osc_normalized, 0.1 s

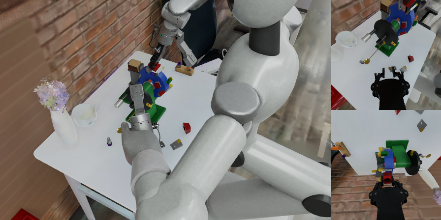R 409 -94 245, 34 1 -94, -1 100 1, 26. L 317 146 151, 35 -55 -75, -76 -64 11, 27. Camera -76 710 983, 32 -60 -73, -88 -47 0

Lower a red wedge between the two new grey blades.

[0.001, 0.005, -0.013, 0.000, 0.000, 0.000, 1.00, 0.000, 0.000, 0.000, 0.000, 0.000, 0.000, 0.23]
